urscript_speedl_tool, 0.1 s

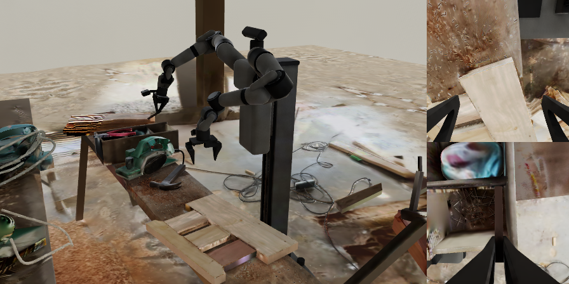R -300 667 2312, -22 97 -9, -39 -1 92, 8. L -38 686 1670, 3 100 2, 94 -4 33, 89. Camera 871, 0 34 94, 100 0 0

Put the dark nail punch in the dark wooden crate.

speedl(in_tool([-0.027, -0.145, 0.106, 0.06, -0.48, -0.16]), a=5) # right
rq_move(255) # right
speedl(in_tool([0.000, 0.000, 0.000, 0.00, 0.00, 0.00]), a=5) # left
rq_move(3) # left
